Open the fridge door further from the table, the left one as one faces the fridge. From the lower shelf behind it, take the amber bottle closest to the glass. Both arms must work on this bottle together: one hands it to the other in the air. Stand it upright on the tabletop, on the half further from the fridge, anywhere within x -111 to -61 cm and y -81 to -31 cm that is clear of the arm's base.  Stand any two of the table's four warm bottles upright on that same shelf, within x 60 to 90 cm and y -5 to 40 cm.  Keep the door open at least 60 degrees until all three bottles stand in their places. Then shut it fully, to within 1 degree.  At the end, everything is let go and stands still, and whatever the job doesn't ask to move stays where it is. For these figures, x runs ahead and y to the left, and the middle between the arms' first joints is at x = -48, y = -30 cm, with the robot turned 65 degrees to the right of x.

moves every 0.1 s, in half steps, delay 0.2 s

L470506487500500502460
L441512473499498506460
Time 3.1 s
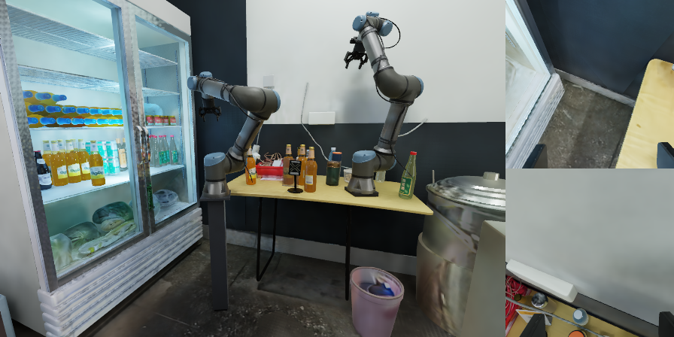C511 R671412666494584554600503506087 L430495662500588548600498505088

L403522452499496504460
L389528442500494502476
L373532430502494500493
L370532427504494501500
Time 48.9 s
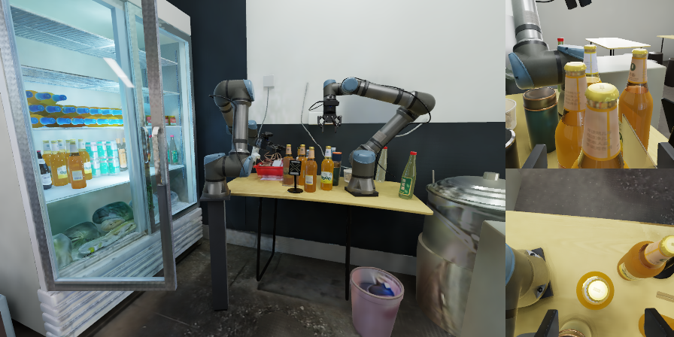C511 R616514603492594466402499521070 L560544637578519440439500421088

L527504476500498498460
L514502487500498500460
L500500498500500500460
L500500500500500500460
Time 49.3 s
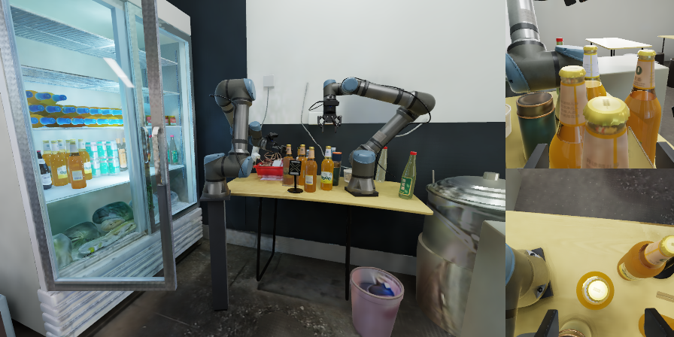C511 R616514603492594466402499521070 L566545632578519441440500420068

L500500498500500500460
L500502498500500500460
L500500498500500500464
L499500498500502500464
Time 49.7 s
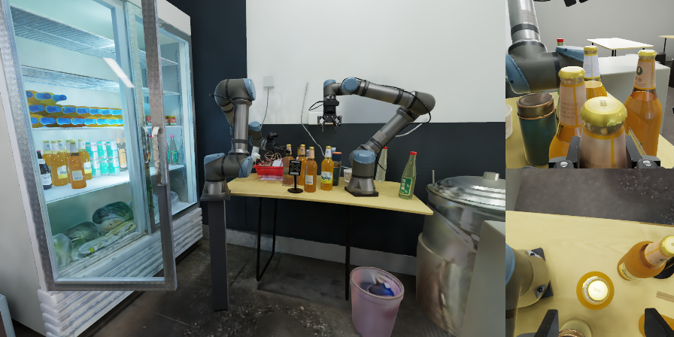C511 R616514603492594466402499521070 L566545633579519441440500420037

L500488498500500500464
L500476500
L501456502
L501446504
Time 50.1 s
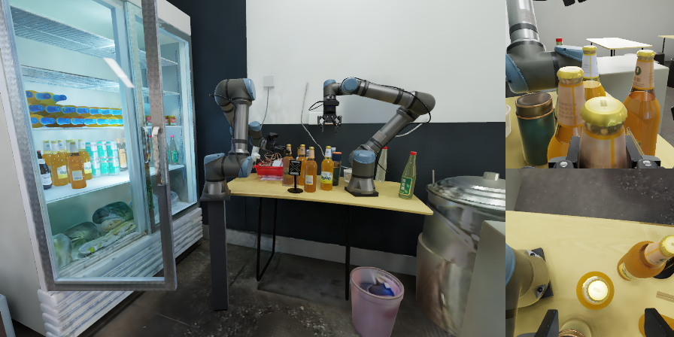C511 R616514603492594466402499521070 L566544632578519441440499420037

L500460502
L500482502
hold
hold
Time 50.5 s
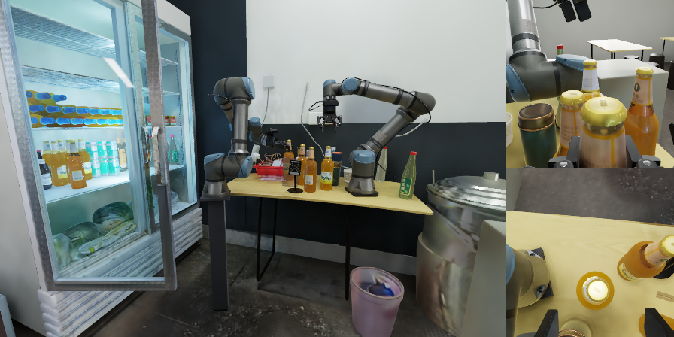C511 R616514603492594466402499521070 L566537632578519441440500420037

hold
L491468518500488500490
L481438535500476500490
L453408558500462500490
L430402569500456500490
L399408578500452500490
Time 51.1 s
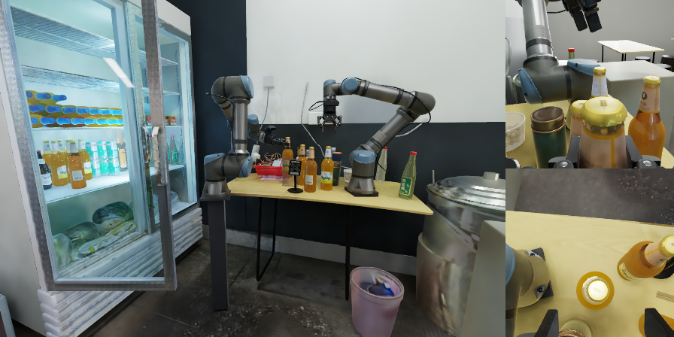C511 R616514603492594466402499521070 L563529637585519450449500414037

L383420576500452500490
L365438574500452498490
L359448571500450498490
L352460567500448500490
